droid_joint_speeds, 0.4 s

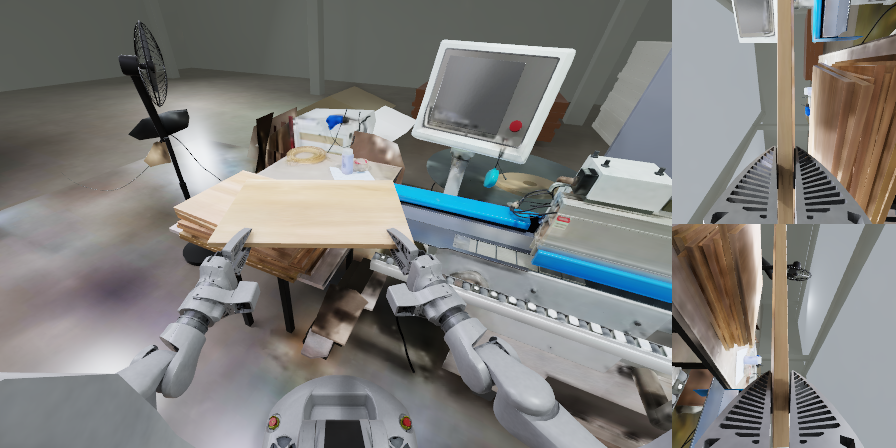R joints -105 -30 -18 -109 -71 -6 -15, 322 -122 228, 94 33 8, -8 0 100, 23. L joints 104 52 26 -110 46 23 29, 327 251 222, 98 -17 8, 8 0 -100, 21. Base. Camera -224 26 665, 81 -1 -59, 0 -100 1

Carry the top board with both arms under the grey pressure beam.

[0.00, 0.00, 0.00, 0.00, 0.00, 0.00, 0.00, 1.00, 0.00, 0.00, 0.00, 0.00, 0.00, 0.00, 0.00, 1.00, 0.015, -0.030, -0.101]
